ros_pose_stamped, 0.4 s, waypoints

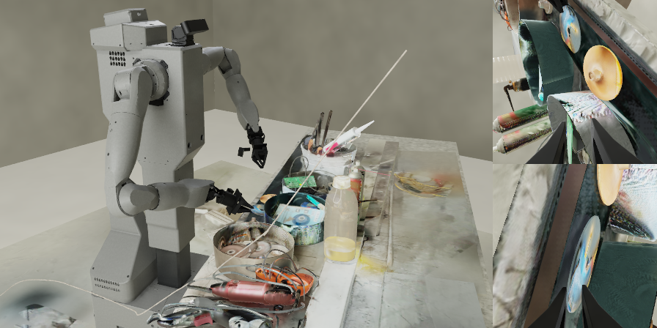R 361 55 39, 72 50 -49, 41 28 87, 13. L 325 311 150, 44 -73 -52, -27 45 -85, 21. Camera 976 -1649 907, -33 88 -34, 94 35 0
right_pose: {position: {x: 0.3605, y: 0.0546, z: 0.0393}, orientation: {x: 0.402, y: 0.765, z: 0.447, w: 0.233}}
right_gripper: {position: 0.0132}
left_pose: {position: {x: 0.3255, y: 0.3105, z: 0.1497}, orientation: {x: -0.232, y: 0.842, z: -0.470, w: 0.129}}
left_gripper: {position: 0.0207}

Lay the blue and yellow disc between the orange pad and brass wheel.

right_pose: {position: {x: 0.3516, y: 0.0480, z: 0.0404}, orientation: {x: 0.406, y: 0.774, z: 0.430, w: 0.225}}
right_gripper: {position: 0.0143}
left_pose: {position: {x: 0.3255, y: 0.3105, z: 0.1498}, orientation: {x: -0.232, y: 0.842, z: -0.470, w: 0.129}}
left_gripper: {position: 0.0224}
